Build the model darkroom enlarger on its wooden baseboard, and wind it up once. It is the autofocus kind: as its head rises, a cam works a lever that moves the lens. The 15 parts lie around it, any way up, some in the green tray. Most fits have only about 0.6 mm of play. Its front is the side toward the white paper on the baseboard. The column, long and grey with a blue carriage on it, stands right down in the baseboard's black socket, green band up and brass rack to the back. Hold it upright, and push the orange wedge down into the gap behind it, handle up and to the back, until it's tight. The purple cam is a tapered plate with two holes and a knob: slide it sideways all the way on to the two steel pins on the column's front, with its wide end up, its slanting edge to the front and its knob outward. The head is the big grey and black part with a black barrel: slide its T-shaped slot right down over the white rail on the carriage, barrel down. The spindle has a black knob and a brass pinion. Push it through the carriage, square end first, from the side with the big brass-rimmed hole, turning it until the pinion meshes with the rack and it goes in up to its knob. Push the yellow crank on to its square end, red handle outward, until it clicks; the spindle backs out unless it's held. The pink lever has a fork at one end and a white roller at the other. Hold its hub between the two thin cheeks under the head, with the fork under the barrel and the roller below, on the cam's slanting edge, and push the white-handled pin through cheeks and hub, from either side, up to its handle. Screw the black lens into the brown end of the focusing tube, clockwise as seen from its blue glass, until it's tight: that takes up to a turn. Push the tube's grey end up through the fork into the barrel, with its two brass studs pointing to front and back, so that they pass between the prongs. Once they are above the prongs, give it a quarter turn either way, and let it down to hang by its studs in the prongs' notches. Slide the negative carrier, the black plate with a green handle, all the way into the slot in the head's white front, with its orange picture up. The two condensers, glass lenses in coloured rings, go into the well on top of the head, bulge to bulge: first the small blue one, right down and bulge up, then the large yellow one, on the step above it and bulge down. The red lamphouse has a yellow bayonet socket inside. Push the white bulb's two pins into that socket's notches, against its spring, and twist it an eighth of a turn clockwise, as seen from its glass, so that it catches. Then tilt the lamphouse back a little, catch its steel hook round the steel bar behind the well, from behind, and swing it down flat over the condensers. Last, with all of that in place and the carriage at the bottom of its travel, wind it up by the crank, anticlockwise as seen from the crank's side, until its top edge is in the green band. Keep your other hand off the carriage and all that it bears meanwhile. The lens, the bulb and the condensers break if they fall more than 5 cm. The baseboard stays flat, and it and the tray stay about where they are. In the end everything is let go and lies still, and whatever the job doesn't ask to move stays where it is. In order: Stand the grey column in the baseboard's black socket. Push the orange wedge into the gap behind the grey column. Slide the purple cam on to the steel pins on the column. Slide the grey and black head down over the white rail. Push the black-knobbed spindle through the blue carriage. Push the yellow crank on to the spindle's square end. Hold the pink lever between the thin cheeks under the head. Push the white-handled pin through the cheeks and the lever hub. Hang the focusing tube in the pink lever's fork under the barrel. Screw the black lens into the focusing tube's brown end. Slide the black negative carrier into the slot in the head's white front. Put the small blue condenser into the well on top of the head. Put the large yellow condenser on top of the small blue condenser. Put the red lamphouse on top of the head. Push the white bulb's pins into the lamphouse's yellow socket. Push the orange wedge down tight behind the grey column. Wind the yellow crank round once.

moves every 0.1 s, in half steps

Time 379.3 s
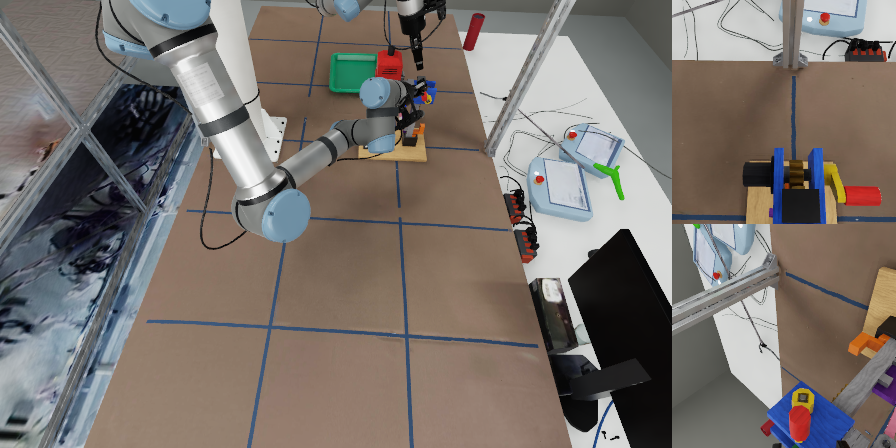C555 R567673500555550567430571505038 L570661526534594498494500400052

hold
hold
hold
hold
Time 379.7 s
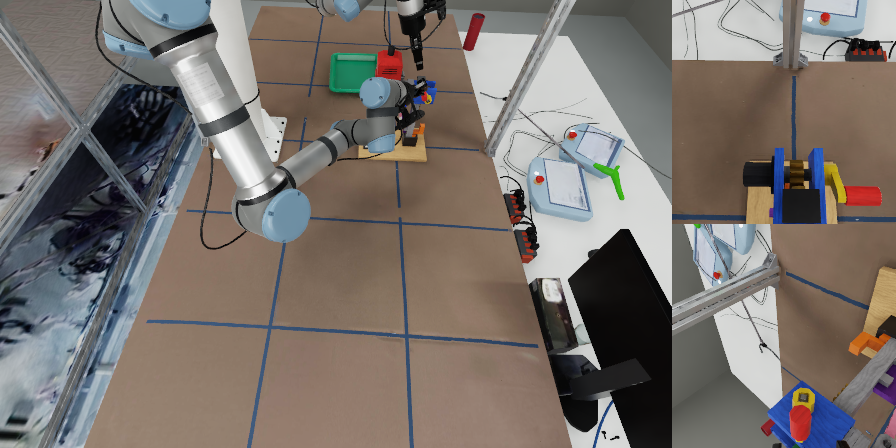C555 R567672500555550567430571505038 L570661526534594498494500400052

done
